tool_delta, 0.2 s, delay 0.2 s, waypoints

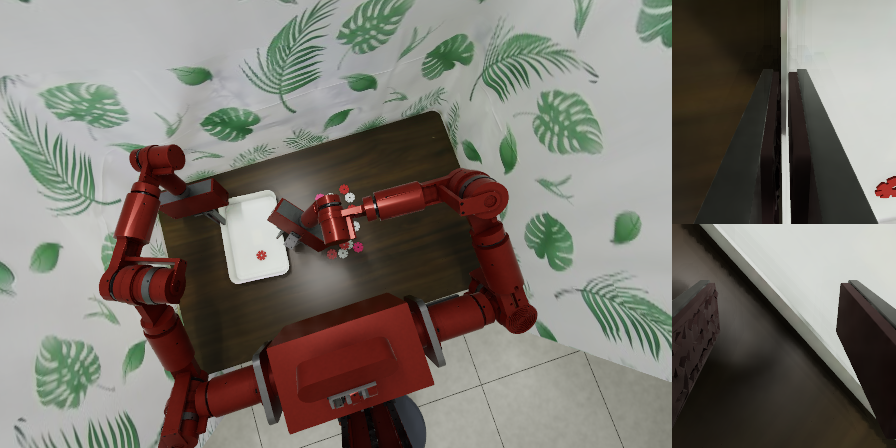R -138 861 76, -43 89 -18, -82 -29 50, 43. L -345 890 135, 23 93 -30, 96 -16 22, 2. Camera 926, 1 99 14, 100 -1 0

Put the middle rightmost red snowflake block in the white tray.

R318375435538459487499 L500500500500500501498
